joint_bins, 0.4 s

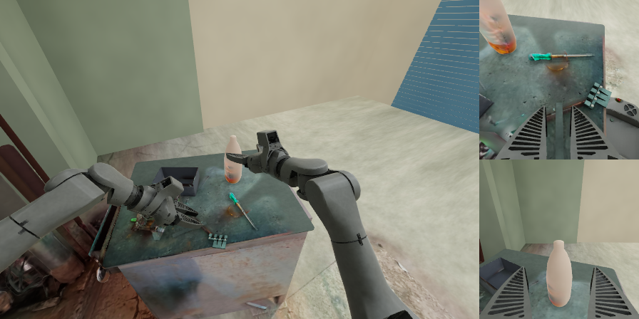R joints -43 -4 -16 -126 2 -61 12, 661 8 220, 83 44 -34, 47 -88 0, 118. L joints 46 58 12 -116 -17 46 -55, 488 177 40, 28 -55 -79, -90 -45 0, 44. Base. Camera 54 24 622, 81 0 -59, 0 -100 0

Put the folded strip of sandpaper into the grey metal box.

128 128 128 128 128 128 128 255 127 127 129 129 128 129 128 95 128 128 128
